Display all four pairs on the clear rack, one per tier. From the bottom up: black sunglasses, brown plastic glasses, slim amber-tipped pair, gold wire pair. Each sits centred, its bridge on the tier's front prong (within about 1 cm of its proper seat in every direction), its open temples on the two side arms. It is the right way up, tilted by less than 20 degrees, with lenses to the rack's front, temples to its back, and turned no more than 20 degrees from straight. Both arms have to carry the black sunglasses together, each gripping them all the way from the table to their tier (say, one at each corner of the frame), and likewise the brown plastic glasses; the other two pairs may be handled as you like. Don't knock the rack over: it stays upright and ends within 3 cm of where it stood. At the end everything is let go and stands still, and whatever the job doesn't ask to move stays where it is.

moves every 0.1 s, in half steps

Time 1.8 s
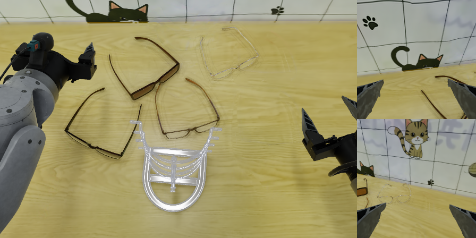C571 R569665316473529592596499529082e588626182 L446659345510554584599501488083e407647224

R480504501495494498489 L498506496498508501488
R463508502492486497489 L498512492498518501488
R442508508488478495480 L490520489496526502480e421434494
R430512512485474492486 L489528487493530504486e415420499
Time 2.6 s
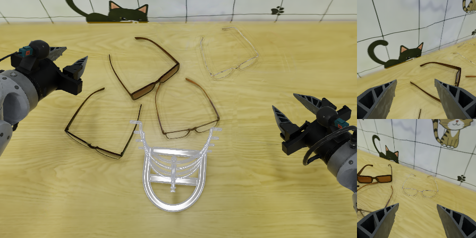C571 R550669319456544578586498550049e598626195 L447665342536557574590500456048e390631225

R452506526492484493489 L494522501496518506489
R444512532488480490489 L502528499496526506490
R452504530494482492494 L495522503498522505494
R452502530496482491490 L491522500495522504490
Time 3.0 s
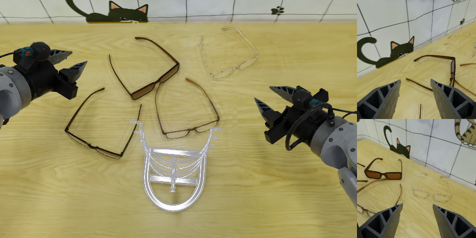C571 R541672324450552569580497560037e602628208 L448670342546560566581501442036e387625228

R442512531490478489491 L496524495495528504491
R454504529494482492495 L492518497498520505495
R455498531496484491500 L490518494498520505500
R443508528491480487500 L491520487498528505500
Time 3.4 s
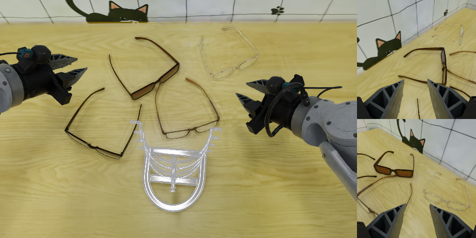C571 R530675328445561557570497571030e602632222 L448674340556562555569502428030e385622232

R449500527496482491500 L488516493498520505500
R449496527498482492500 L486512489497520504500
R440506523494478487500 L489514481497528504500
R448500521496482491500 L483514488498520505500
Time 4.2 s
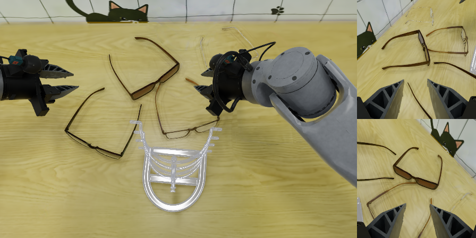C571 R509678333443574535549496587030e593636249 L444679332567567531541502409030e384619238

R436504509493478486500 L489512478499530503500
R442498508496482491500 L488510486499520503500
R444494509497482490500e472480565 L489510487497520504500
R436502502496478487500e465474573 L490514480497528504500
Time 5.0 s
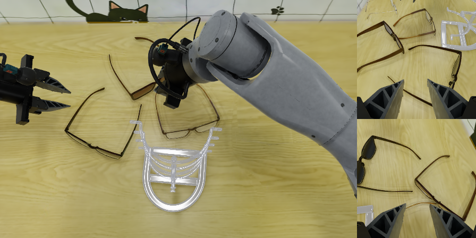C571 R486680332449585513523498597030e578630274 L440684324571571504505501400030e388621247

R441496493499482489500 L493510490499522503500
R436502487497478486500 L492514484500528504500e509492531
R443500488497482488500 L495510489499520503500e504486527
R443500488498482487500 L489512487497522504500
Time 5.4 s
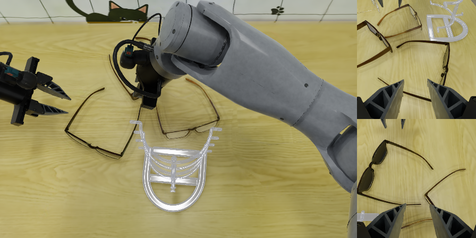C571 R475680330455589505510500599030e568626282 L439686321569572492488500401030e389620252

R439508481499478485500 L487516482498528505500
R446504482499480489500 L495512489499522503500
R447506479499480489500 L497512488499522503500e506486526
R451512477500480487500 L493514486500524504500e505482529
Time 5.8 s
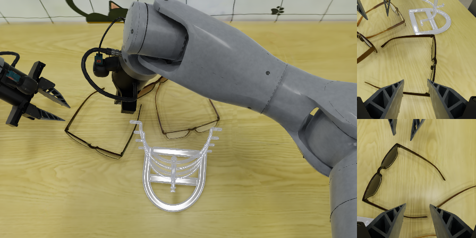C571 R465682325463593498496501600030e557621288 L438689318565573479471499404030e392620257

R452510475501482488500 L489512487500522504500
R463508478502484490500e457476517 L493510490499518503500
R470510479501486493500e464478513 L496510491499516503500
R475508481500490496500 L496508491499514503500
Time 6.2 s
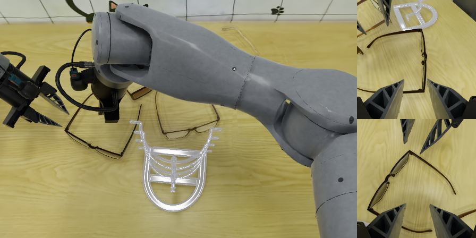C571 R458684321469595494486501599030e548617291 L436691315560574471458498409030e393618261

R480508486500492496500 L495506494499510503500
R485506487500494496500 L496504495501508502500
R488506490500494496500 L496504495501506502500
R491506491501494497500 L497504495501506502500
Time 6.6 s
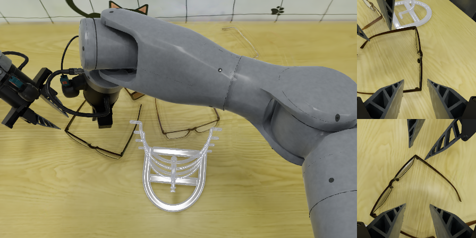C571 R455685318472596493482502598030e544617291 L436692314558575468454498411030e393616263

R492506493 L497504495500506500500e499480512
R492506493501496497500 L498504496498506501500e499476516
R491508491500494496500 L489504496500506504500
R493506495 L496502500
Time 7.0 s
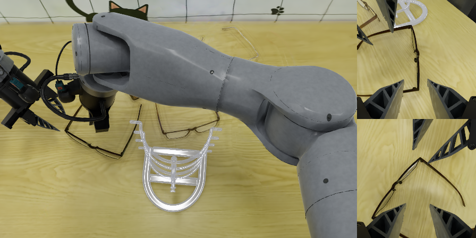C571 R453687316473596492479503598030e542616291 L435692313556575466450498413030e393613265

hold
hold
hold
hold
hold
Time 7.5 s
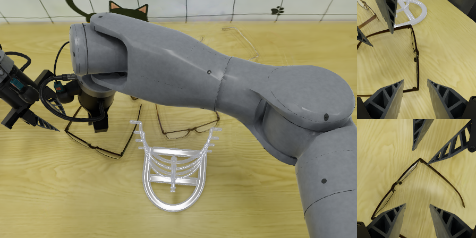C571 R453687316474596492478502598030e541616292 L435692313556576466450498414029e393613265

hold
L508514489
L517526480
L514524478
L512520483
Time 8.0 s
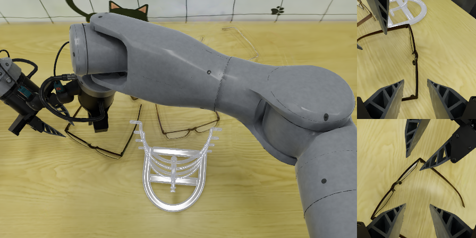C571 R453687316474596492478502598030e541616292 L438696311556576466450498414029e393614264

L512520488e498488505
L511518486e499486507
L505512491
L505508496
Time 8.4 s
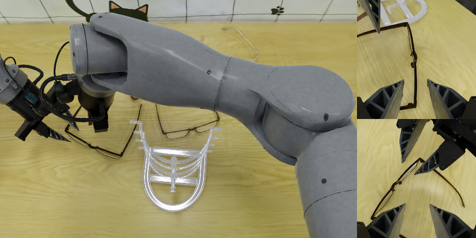C571 R453687316474596492478502598030e541616292 L440699309556576466450498414029e393613264

L506508495
L509512491
L511514490
L510512493e503490510
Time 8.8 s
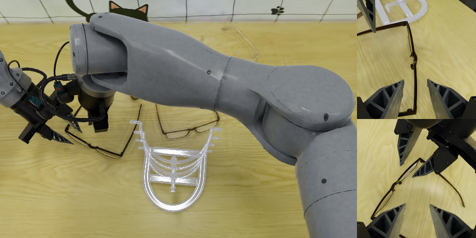C571 R453687316474596492478502598030e541616292 L441701308556576466450498413029e393613264

L506506495498498501486e503488510
L499500498498500501486
L500498500500500500492
hold
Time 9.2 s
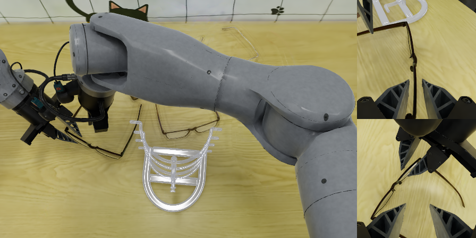C571 R453687316474596492478502598030e541616292 L442702308556576466450498413016e393612265

hold
hold
L498500501500500500484
L498500501500500500484
L498500501500500500495
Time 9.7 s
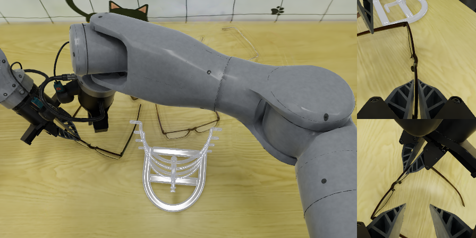C571 R453687316474596492478502598030e541616292 L442702308556576466450498413004e392611265

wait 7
L489500487500492500497
L478500477500484500497
L466502472498476501497
L466500476500470500497
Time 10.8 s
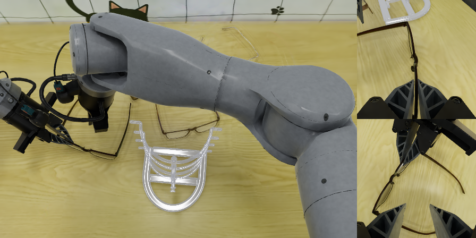C571 R453687316474596492478502598030e541616292 L438701305560576474462498408004e388609259

L468500489500466500497
L470500502498464501497
L478500518498462501497
L484500526500464500497
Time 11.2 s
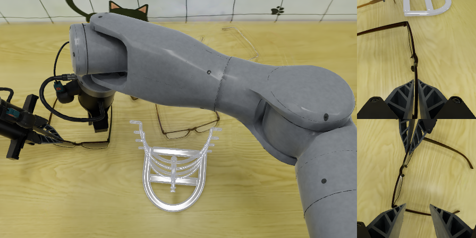C571 R453687316474596492478502598030e541616292 L432701307564576490487498401004e384607252

L492500515500480500497
L495500513499486498497
L497500517499484498497
L494502519500484500497
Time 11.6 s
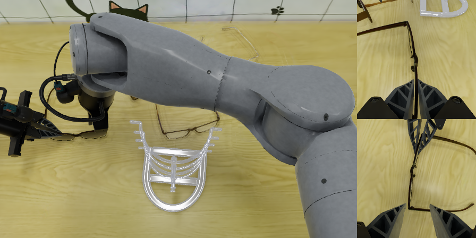C571 R453687316474596492478502598030e541616292 L431701311566575498499498400004e383606250

L496502515500488500497
L497500508500492500497
L497500508498492501497
L497500513498490501497
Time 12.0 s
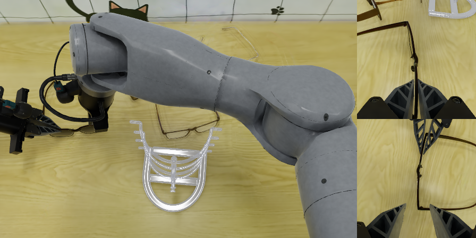C571 R453687316474596492478502598030e541616292 L431701313566576502506497400004e383606250

L498500514500490500497
L500500509500494500497
hold
hold
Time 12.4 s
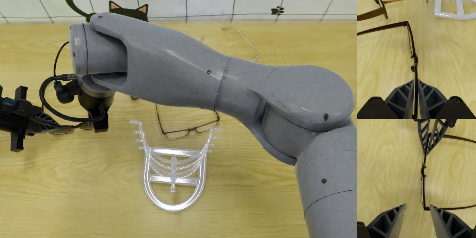C571 R453687316474596492478502598030e541616291 L431701315565576504509497400004e383606250

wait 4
R494516505501496497500
R488532512500492496500
R486540507500492496500
R487538504
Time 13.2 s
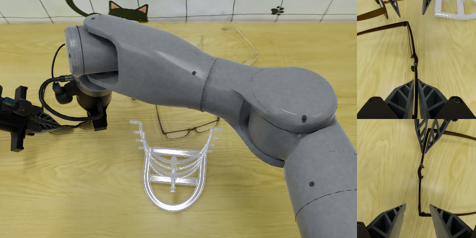C571 R451692318476597491474502597030e536616291 L431701315565576504509497400004e383606250

R488532499
R492526497
R494522496500498500500
R495520498
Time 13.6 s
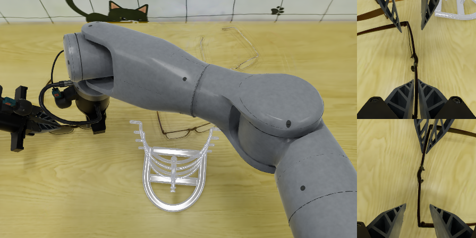C571 R450697318476597491473503596030e533618289 L431701315565576504509497400004e383606250

R495518498
R496516497
R496516497
R496516497
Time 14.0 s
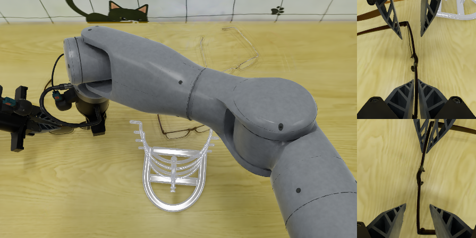C571 R449700318476597491473503596030e531619289 L431701315565576504509497400004e383606250

R496512497
R499506498500500500486
R500504500500500500486
R500502500500500500492
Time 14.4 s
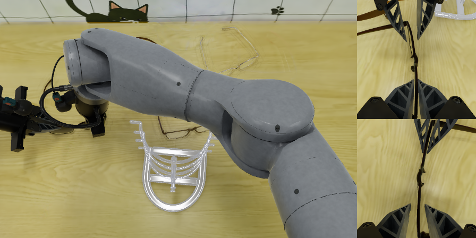C571 R449701318476597491473503596017e530620288 L431701315565576504509497400004e383606250

hold
hold
hold
R500502500500500500484
R500502500500500500484
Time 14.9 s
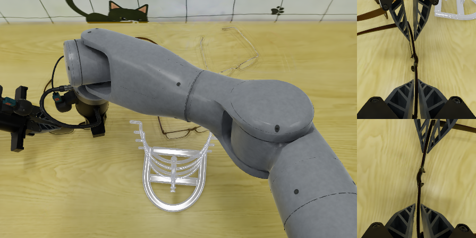C571 R449701318476597491473503596005e530620288 L431701315565576504509497400004e383606250

R500500500500500500494
hold
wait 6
R501480497 L502480499
R503458496 L503458496
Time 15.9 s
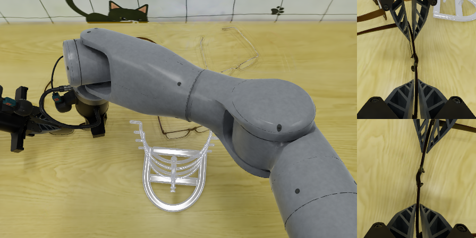C571 R449699317477597491473503596004e532619289 L431700314565576503509496400004e382605249

R505426491495502504497 L504426494496502500497
R508406485490506507497 L508406489493506499497
R511394481487508511497 L514394487492506497497
R513392476485508514497 L514392482491506495497
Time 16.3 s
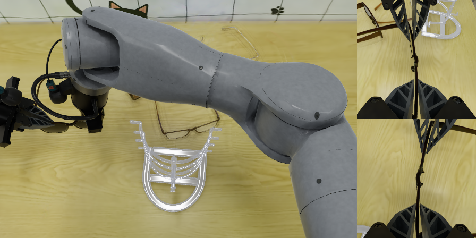C571 R451682313473595484477509597004e540614292 L433682310566575495505489401004e380599245

R515390472484510517497 L516392479490506494497
R517390472483510520497 L520394477489506492497
R521392470483510520497 L523396475489506492497
R524394468483510520497 L527398473489506492497
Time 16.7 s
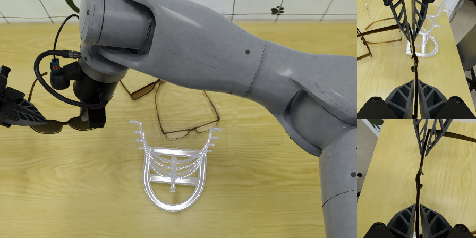C571 R455661306460588475482520596004e553611293 L437662304569571485500479402004e378595241

R532398462481510520497 L536402469488506490497
R541402462483510520497 L546406466488506490497
R552412457485510519497 L557416461488504490497
R558420454485512519497 L562422458488504488497
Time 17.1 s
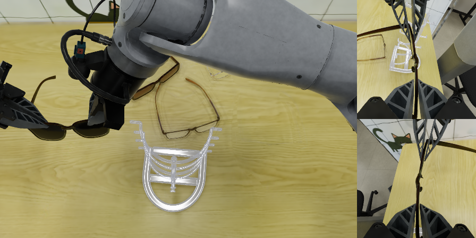C571 R463643297446578467487531594004e570602291 L446645296572565476496469405004e378592239

R556436455485510519497 L562438458486504489497
R553450458486510516497 L558450463488504490497
R547460459486510516497e575494457 L553460463489504492497
R549464458485510514497 L555464462488502493497
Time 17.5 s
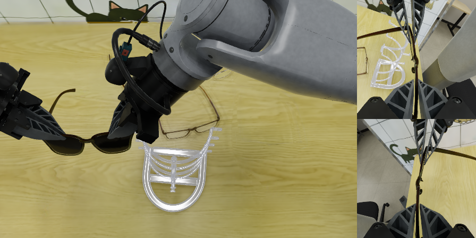C571 R474634289436568464491539591004e586600283 L456636288575558469493460409004e377592238

R552468457485510514497 L558468460488502493497
R552470457485510514497 L558470460488504493497
R530480474491506509497e542474464 L535480476493502495497
R524484477492504506497e533462473 L530484479494502496497
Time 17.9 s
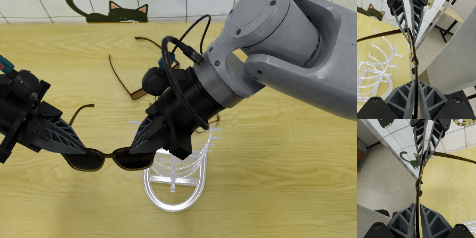C571 R482630283430560462493547588004e598599273 L465631282577553464491453412004e378592239

R527482473493502504497 L532482475492502497497
R528480471493502504497 L533482473494502496497
R522482476494502505497 L527484478496502495497
R515486481495502504497e520476477 L521488483496502495497
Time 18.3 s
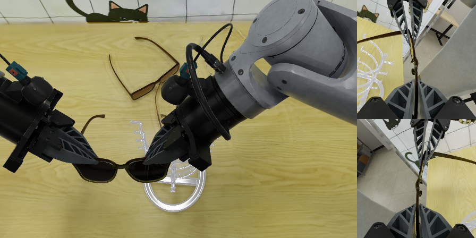C571 R487627278428557461493551586004e603596268 L470629277577550461489449414004e378592239

R512488483495502503497e515472481 L517490485
R511488486 L516492488497500499497
R507488488497500504497 L513492489497500499497
R505488488 L513492489496500497497
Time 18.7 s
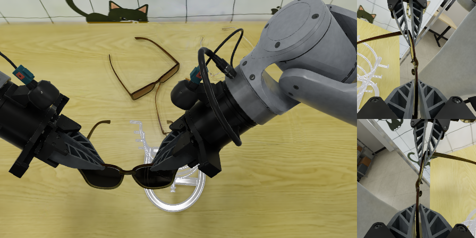C571 R490626276427556460494553585004e605592265 L473628275578548460489447416004e378592239

R505490488496500502497e508480489 L511492490
R505490488e508476489 L512492488497502499497
R505490488498500501497 L511494490
R501492493 L506496495
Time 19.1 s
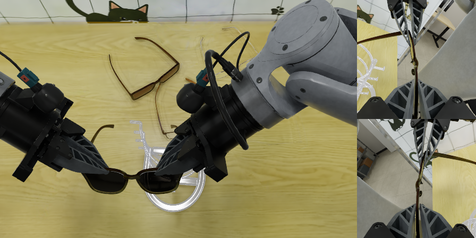C571 R491625274427555459494554584004e607590263 L474627274578548459489446417004e378592239

R498494496 L504496498
R496494497
R496494497
R496494497
R496494497
R496494497
R496494497
R514490484496500502497 L517492485496500500497
R532488471491500500497 L533488473491500500497
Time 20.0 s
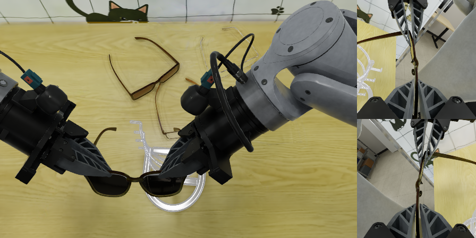C571 R493624272427554458494556582004e608589260 L477626272578547458489444418004e378592240

R544482458488500499497 L544482458490502498497
R548480452487500497497 L548480452489502496497
R532486464493500499497 L533486464493502499497
R531504472493500499497 L532506471493500499497
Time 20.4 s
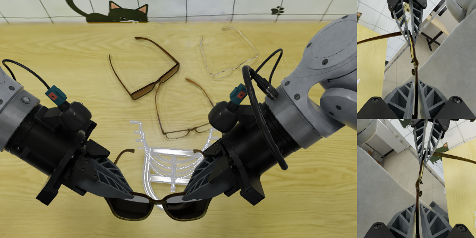C571 R501622265428552454495562578004e612589251 L484623264578543454488438422004e378593241

R539520470490498498497 L540520467490498498497
R530544474494498501497 L532544473493498499497
R517562485 L517562485499500503497
R508546489499500503497 L509546491
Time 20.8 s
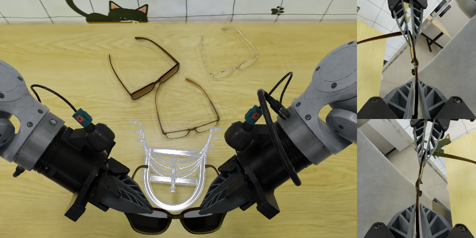C571 R507631261428551452494564576004e614590245 L490632260578542454490436424004e379595243

R503548492502500504497 L503546492503500501497
R497562495507500505497 L499560494508500503497
R496550493 L499548494
R496548493504502503497 L496548493504502503497
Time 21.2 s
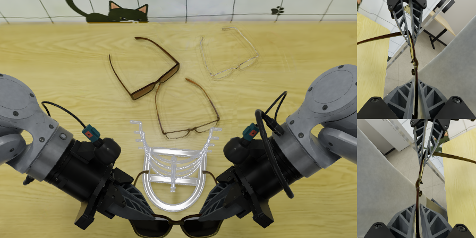C571 R506641260427550454492561579004e614592244 L489642259577546456491439421004e379597243

R495562494509502505497 L496560495509502505497
R496570487512504505497 L497568490511502504497
R497572486512504505497 L498570487511504504497
R498546487506504504497 L501546488505502502497
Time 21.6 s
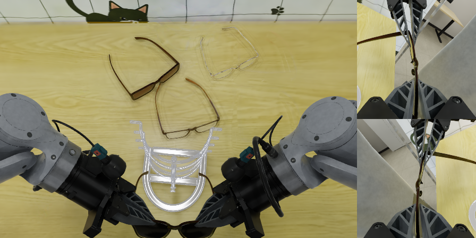C571 R506654258425552459492554584004e615595243 L489655258575551458491446417004e379599244

R502544490507504501497 L503544492507502501497
R501554493513504503497 L504554494513504503497
R500536491505502502497 L503536492507502501497
R496532497512502501497 L497532499512502501497
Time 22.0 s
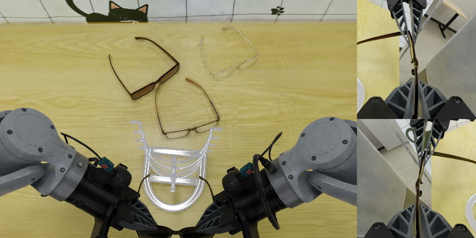C571 R506663257423554465493548588004e615596242 L489663257574556461490452413004e380601244

R492538506521504501497 L495538507521504501497
R494528501514502502497 L496528502513502500497
R496522495513502503497 L496522497511502499497
R494522496514502502497 L496522495513502503497
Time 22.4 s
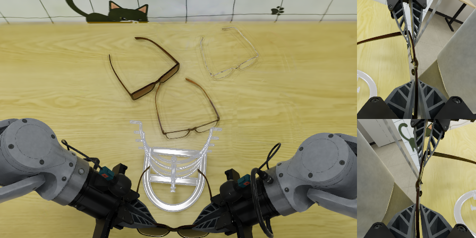C571 R505669258422557473494537593004e615597241 L488669258572560466489462408004e380601244

R494520492511502504497 L496520493510502502497
R495516494510502502497 L497516495510502502497
R497512495505502502497 L497512495507502501497
R496510497505502502497 L498510496507502501497
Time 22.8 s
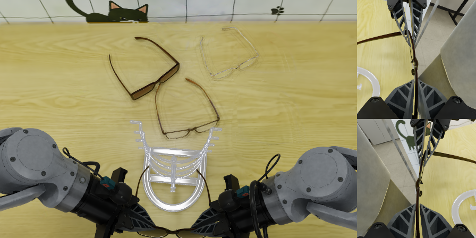C571 R505673257421557477495531595004e615597240 L488673258571563469488468406004e379601243

R497510499508502503497 L497512499507502501497
R497512499508502503497 L497512499507502501497
R497512499507502501497 L499512498507502501497
R497506499 L499508498
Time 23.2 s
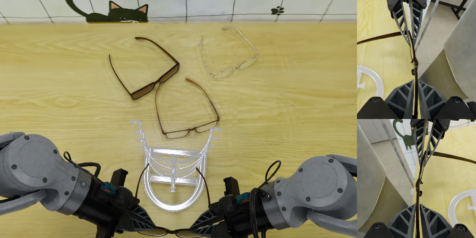C571 R504675257421558481496526596004e615598240 L487675258570565472487473405004e379601243

hold
hold
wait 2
R495510509508502503497 L495510509507502501497
R493522517513504503497 L492518520513504503497
